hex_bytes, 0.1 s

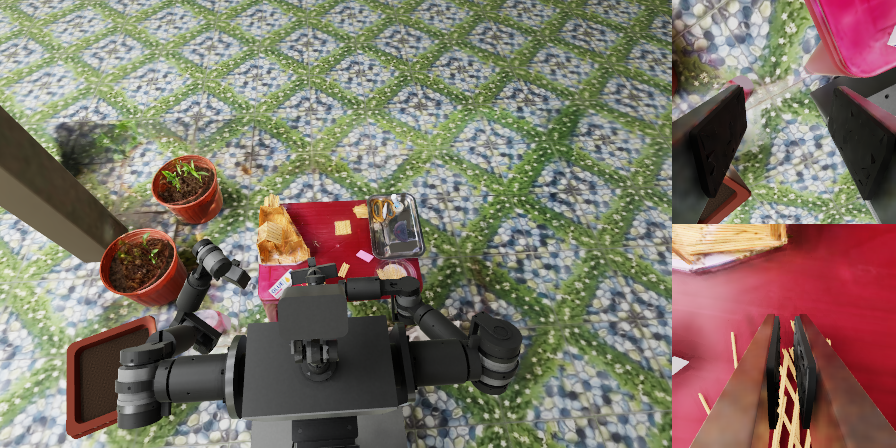R -85 1238 522, -9 88 46, 98 0 20, 6. L -354 1164 452, 3 100 7, 89 0 -45, 44. Camera 1266, 0 86 51, 100 0 0

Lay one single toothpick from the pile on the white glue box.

800800800800800800EF18008008008008008007DC
